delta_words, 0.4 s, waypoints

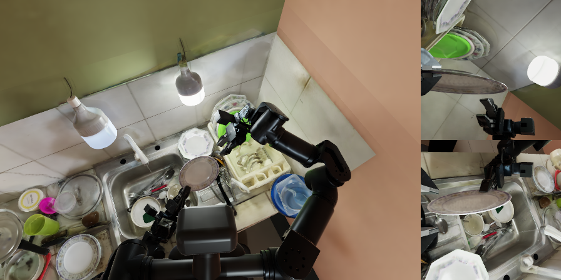R 34 869 420, -56 78 -28, -16 23 96, 41. L -124 1021 292, 51 -27 82, 57 -61 -55, 3. Camera 1194, -1 88 47, 100 2 0

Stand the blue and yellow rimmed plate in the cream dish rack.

R left 7 up 2 away 5 tipnear 1 ccw 2 close 1 L right 10 up 5 away 6 tipaway 1 cw 2 tipleft 1 close 3
